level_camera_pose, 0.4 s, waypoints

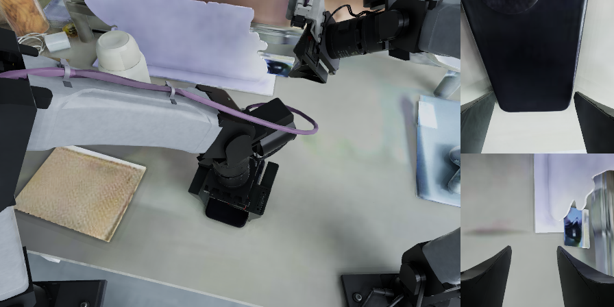R 134 384 488, -73 53 42, 22 -39 89, 50. L 7 539 251, 8 98 18, 94 -1 -35, 87. Camera 556, 1 82 57, 100 -2 0
R534596372427553542522461589050 L502635313508598518594499465087

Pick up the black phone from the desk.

R532596371425552540521461590050 L502634315508597521594500465066
